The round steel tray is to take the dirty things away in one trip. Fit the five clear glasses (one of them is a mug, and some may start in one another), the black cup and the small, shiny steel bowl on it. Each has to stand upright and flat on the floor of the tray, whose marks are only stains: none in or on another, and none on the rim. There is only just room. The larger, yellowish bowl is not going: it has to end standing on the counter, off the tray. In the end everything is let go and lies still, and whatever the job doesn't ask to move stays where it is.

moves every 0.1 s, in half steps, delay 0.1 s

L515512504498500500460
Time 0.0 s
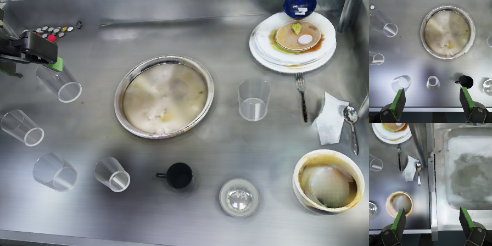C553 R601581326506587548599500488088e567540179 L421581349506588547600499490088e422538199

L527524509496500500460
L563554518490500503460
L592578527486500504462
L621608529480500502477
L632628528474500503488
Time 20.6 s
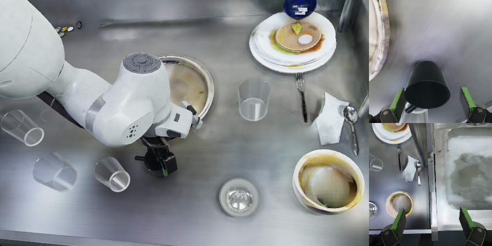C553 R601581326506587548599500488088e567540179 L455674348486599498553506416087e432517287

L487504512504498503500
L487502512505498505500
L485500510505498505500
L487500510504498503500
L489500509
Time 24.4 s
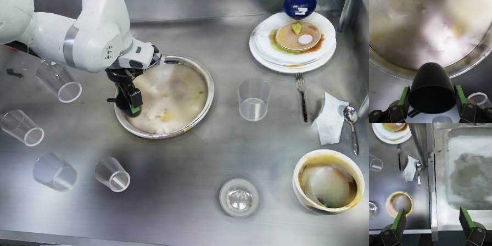C553 R601581326506587548599500488088e567540179 L432659393485599501557510418072e425522299

L502490520494508501490
L505486505496508500490
L506484497496508500490
L505484495496508500490
L505486495496508500490
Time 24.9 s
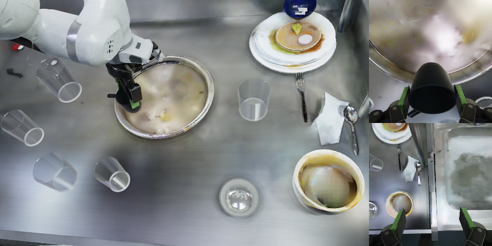C553 R601581326506587548599500488088e567540179 L432660397485599501556509418072e424524303

L505486495496506500490
L507488495
L507490495
L507492495
L505494493
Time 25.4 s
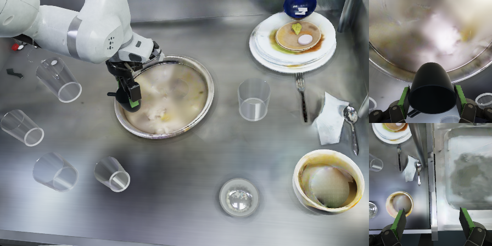C553 R601581326506587548599500488088e567540179 L432659397484599499553508416072e425524303

L503496494
L503498494
L503500494
L503500494
L501502494
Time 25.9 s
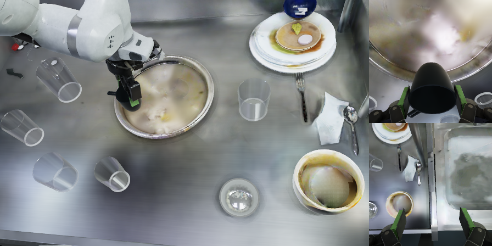C553 R601581326506587548599500488088e567540179 L433658397485599499554508416072e425524302

L499502494
L498500496
L498500496
hold
hold
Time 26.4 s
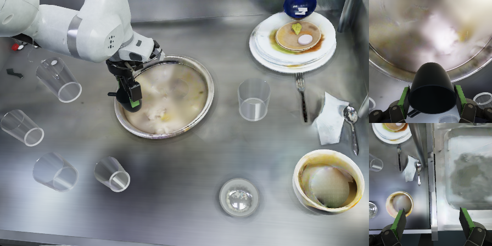C553 R601581326506587548599500488088e567540179 L433658396485599499554507416072e425524302

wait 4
L502508504
L502516504
L503530506
L503542508
L503554512
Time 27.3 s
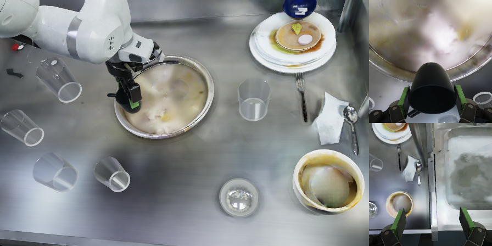C553 R601581326506587548599500488088e567540179 L432659395485599499554507416072e425524303

L502562516
L502560518
L500554520
L500540520
L499528522
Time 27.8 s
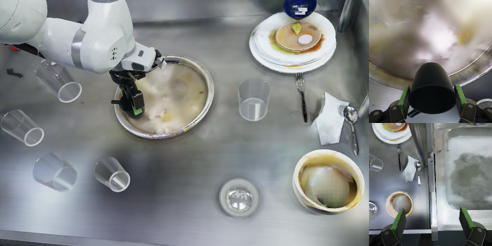C553 R601581326506587548599500488088e567540179 L433666394487599498554506416072e425526305

L499520522
L499516524
L499516524
L497516523
L499516520
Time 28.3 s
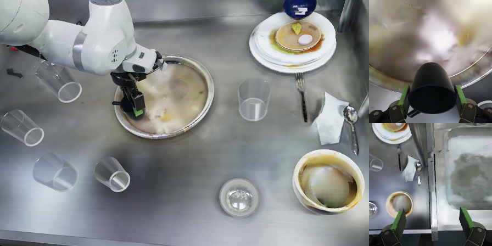C553 R601581326506587548599500488088e567540179 L433667395486599499553507416072e425527307

L498514516
L499510512500498502516
L501504506500498500516
L500498502500500500516
L500494498500500500514
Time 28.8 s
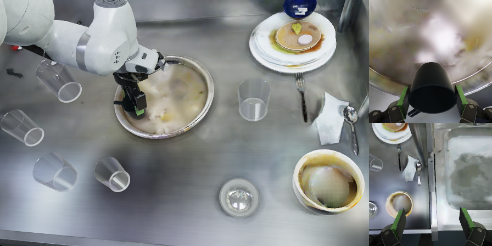C553 R601581326506587548599500488088e567540179 L433670398485599499554508416087e425529309

L500494496
L499496494
L499496494
L499496494
L499496494
L499496494
L499496494
L499482492
L499468490
L499448488
L500434484
